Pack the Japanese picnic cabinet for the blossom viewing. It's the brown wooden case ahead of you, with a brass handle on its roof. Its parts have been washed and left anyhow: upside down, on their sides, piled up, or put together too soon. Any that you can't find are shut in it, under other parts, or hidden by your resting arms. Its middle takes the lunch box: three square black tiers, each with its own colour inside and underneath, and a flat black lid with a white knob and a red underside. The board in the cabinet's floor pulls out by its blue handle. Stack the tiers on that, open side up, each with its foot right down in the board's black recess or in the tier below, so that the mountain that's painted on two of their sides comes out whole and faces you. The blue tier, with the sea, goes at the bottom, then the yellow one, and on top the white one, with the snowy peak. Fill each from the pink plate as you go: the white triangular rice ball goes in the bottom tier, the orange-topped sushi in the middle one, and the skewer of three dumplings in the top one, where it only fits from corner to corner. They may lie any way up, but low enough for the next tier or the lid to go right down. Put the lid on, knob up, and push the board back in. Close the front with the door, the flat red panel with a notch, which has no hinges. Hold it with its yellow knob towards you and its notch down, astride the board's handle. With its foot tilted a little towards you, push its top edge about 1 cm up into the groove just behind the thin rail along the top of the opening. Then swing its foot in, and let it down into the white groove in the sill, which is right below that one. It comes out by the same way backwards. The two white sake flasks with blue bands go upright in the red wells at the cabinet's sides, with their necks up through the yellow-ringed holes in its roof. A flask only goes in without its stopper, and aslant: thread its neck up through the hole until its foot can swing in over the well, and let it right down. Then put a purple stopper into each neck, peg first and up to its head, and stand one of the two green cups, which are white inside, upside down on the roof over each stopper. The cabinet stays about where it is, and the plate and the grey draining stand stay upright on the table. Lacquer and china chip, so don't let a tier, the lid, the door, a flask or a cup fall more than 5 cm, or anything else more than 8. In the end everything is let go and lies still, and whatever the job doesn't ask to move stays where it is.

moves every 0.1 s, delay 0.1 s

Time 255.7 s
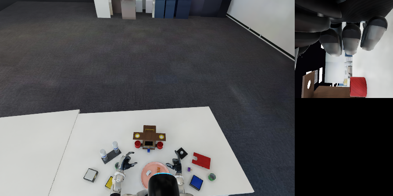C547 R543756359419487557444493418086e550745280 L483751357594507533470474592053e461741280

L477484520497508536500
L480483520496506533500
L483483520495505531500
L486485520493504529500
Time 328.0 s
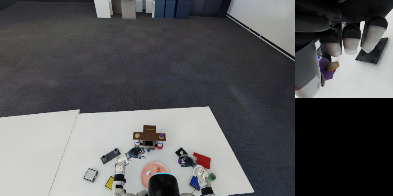C547 R556752352415553497495487401024e583728283 L503724352579459454545488588036e465739302

R438476500489489534490 L510498505532500524500
R439474502488490536490 L510497506532500523500
R446473503489489533490 L510496507532501522500
R452472503490489529490 L510496508533502522500
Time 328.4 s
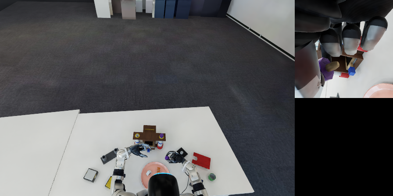C547 R534742353402513482514477404024e577734290 L506723353584503446552470580036e463735308

R464478501492490521490 L510496509533503522500
R473484500494491516490 L510497510533504522500
R484491498497494509490 L510499510532505522500
R491496498498497505490 L510501509532505522500
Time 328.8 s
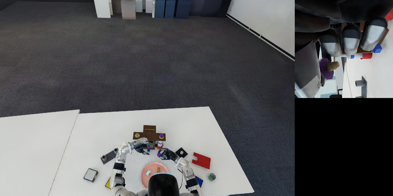C547 R523735354404487473529474408024e572737296 L510722356575545451566458563036e463730314

R495498498 L512506506528505519500
R495498498 L513511504525505516500
R495498498 L512510501517503510500
R495498498 L510507499510502505500
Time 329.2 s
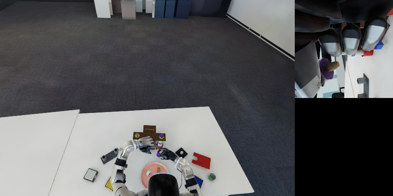C547 R523734354405485472531473409024e571737296 L514725358558574465579459545036e464726318

R496499499 L506501499505500501500
R497499499 L503498501
L501496502
L501496503
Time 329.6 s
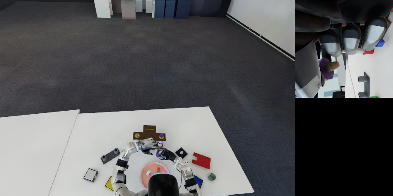C547 R522734354405484471532473409024e571737297 L516727357555577469581459541036e464727318

L500496503
L500496503
L500496502
L500496502
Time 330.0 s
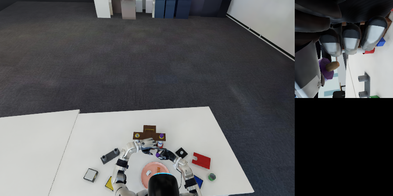C547 R521734354406484471532473409024e571737297 L516727357555577469581459541036e464727318

L500497501
hold
hold
hold
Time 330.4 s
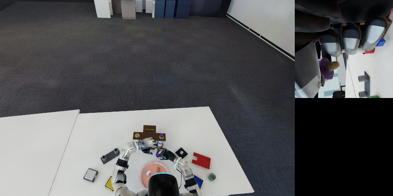C547 R521734354406484471532473409024e571737297 L516726357556577470581458542036e465727318

L505507497
L510515494501501499500
L512519493
L511518493
L508514494501501501500
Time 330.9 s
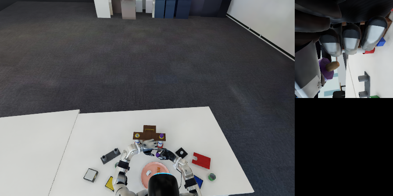C547 R521734354406484471532473409024e571737297 L519730356557577470580457541036e466730316

L506512495
L504508496
L503506497
L502504497500501500462
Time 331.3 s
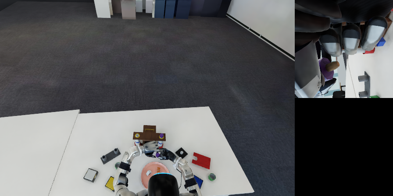C547 R521734354406484471532473409024e571737297 L521733355556577471580456540036e467731315

L501504498500501500462
L501502498500501499480
L501502498500501499480
L501502498500501500480
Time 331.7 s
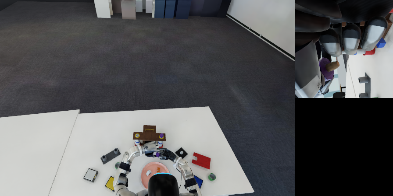C547 R522734354405484472531474409024e571737297 L522733355556578471581457540023e467731315

L501502498
L501501498
L501501498
L501501498
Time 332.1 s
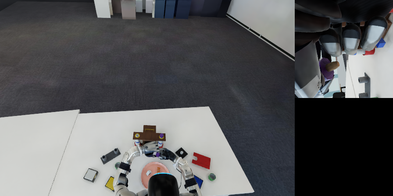C547 R522734354405484472531473409024e571737297 L522734355556577471580456540023e467732315

hold
R500500500501499500517
R500500500500500500517
R506501503500500500513
R514503510500503499500 L498499503
R523506515 L497499504
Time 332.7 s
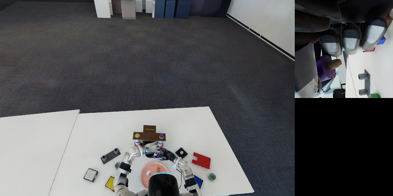C547 R521734353406483469534474410032e571737297 L523734354555578470582456538023e467732315

R529507518500503499500 L497499503
R530511518500503499500 L488496514499493504490
R528514516500504499500 L478492527499487508490
R521522509500504499500 L467489537499482511490
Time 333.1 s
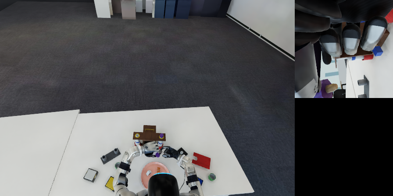C547 R529736358406483469534474410033e572736300 L520733356554580473581459542023e466730316

R514528503499504499500 L461488539498480511490
R510530500499502499500 L458489541496477513490
R509532499499500499500 L458491543494474514490
R507527500 L463492543492473515490
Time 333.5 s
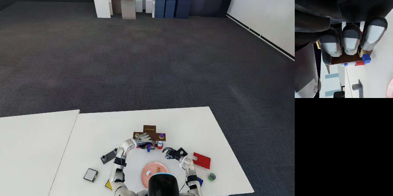C547 R533744359406482471533474409033e570736301 L506729370547587482574473562023e462723320

R504522502501502498500 L467493542491472515490
R503513502501502498500 L471493538492472515490
R503507501 L472493534493472514490
R503503501 L476497527495475512490
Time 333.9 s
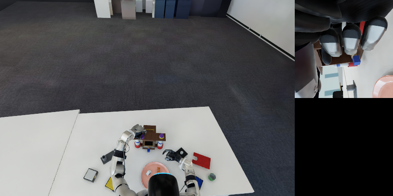C547 R534751359406483470533474409033e568737302 L495726383536592487553491584023e464714325

R502502502 L479500522496478510490
R502502502 L484505514498485507490
R502502501 L489507509500490505490
R502502501 L494506505501495503490
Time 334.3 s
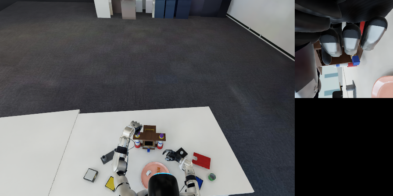C547 R534751359406483470533474409033e568737303 L489726390530595490533500594023e466710328

R502501501 L497505503501498503490
L498502502
L499500502
L499499502
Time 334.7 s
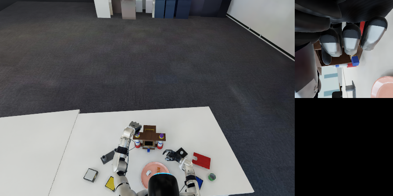C547 R534751359406484471533474409033e568737303 L488728390528595490531500595023e466710328

L499499501
L499498502
L499497502
L499498501
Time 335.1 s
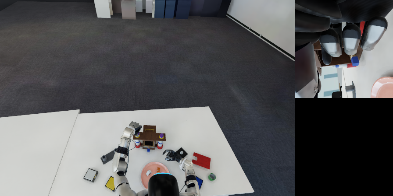C547 R534751359406484471533474409033e568737303 L488729390528596490530501595023e466710328

L500498501
L500498501
hold
hold
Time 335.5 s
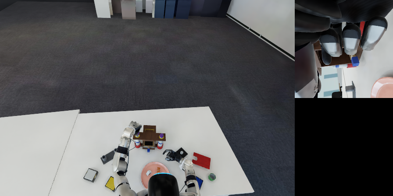C547 R534751359406484471533474409033e568737303 L488728391527596491530500595023e466710328

hold
L499503500
L499506501500499499490
L499508501
L499508500
L500507500
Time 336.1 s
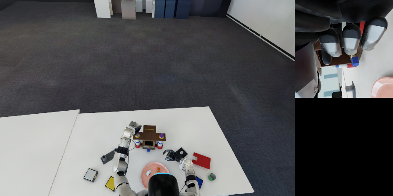C547 R534751359406484471533474409033e568737303 L488729391528596492530499595023e466710328

L500506500
L500506499
L499507499
L500508499
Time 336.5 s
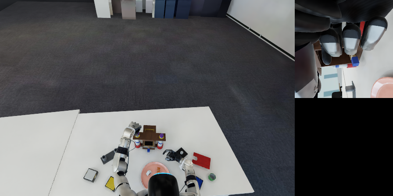C547 R534751359406484471533474409033e568737303 L488731391528596492530499595023e466711328

L500508500
L500508499
L500508499
L500509499
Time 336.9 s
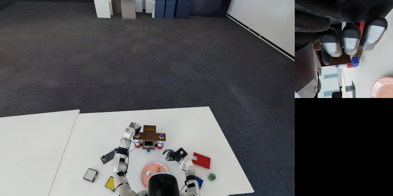C547 R534751359406484471533474409033e568737303 L488732391528596492530499595023e466712328

L500507499
L500506499
L500505499
L500503499
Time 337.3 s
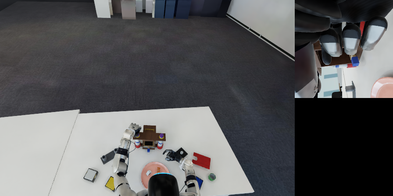C547 R534751359406484471533474409033e568737303 L488734391528596492530500595023e466713327

L500503499
L500503499
L500502499
hold
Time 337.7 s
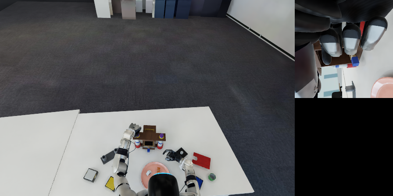C547 R534751359406484471533474409033e568737303 L488734391528596492530500595023e466713327

hold
L500501500500500500517
L500500500500500500517
L504496498500500500511
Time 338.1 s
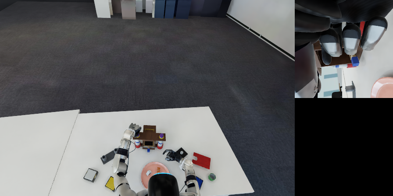C547 R534751359406484471533474409033e568737303 L488735391528596492530499595027e466713327

L509491497
L514486495
L517482494
L513480493501500499500
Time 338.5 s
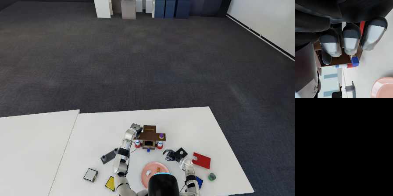C547 R534751359406484471533474409033e568737303 L491732389528596491530501595032e467713327

L507481492500499497500
L492487490499499495508
L480492487498499493508
L468499482499500492511
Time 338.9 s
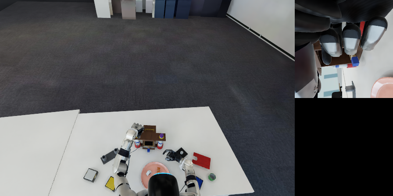C547 R534751359406484471533474409033e568737303 L491728386531595490528501596036e465714326

L465502478500501491509
L465507474501501492511
L468511472502502493508
L471519468502500494500
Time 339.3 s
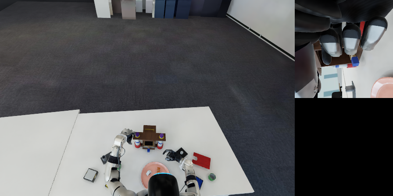C547 R534751359406484471533474409033e568737303 L478732377539591488527501596048e455719317

L473525466501499495500
L472528467501495494500
L469528469501491494500
L463527471501486495500
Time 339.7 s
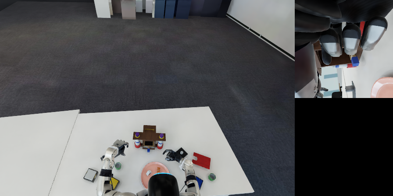C547 R534751359406484471533474409033e568737303 L467745364545588487522503597049e448726301

L458524473502483496500
L461521478503483498500e500508465
L465519482503484500500e503508472
L476517489503488502500
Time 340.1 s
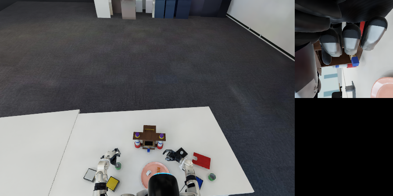C547 R534751359406484471533474409033e568737303 L455756353552586496503502600049e447729287

L484516491501491502500
L493513495501495501500
L496511496500497501500
L497507498
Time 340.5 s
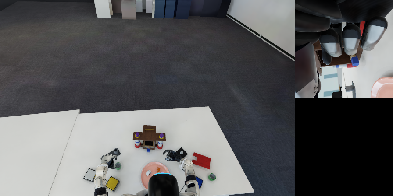C547 R534751359406484471533474409033e568737303 L451760351551586503494500600049e449732282

L498505497
L497503497
L497502497
L497502497
